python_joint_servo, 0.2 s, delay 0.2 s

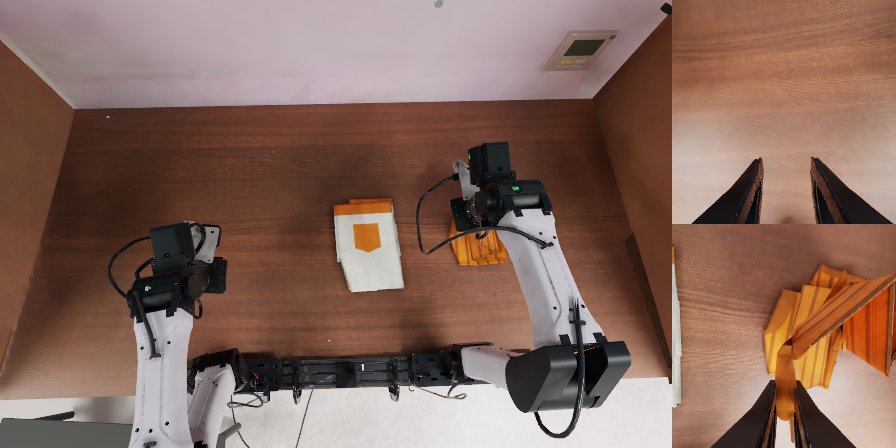R joints 1 84 74 -64 13 -9, 312 -278 192, 28 -21 -93, 12 -96 26, 11. L joints 9 57 48 -59 -1 15, 218 287 158, 38 8 -92, -6 -99 -11, 31. Camera 27 30 901, 36 -2 -93, -3 -100 1
right.servo_j([0.018, 1.459, 1.298, -1.122, 0.227, -0.161])
right.gripper.move(0.011)
left.servo_j([0.163, 0.990, 0.845, -1.029, -0.014, 0.254])
left.gripper.move(0.031)

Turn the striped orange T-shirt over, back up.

right.servo_j([0.311, 1.555, 1.012, -0.844, 0.442, 0.184])
right.gripper.move(0.000)
left.gripper.move(0.032)
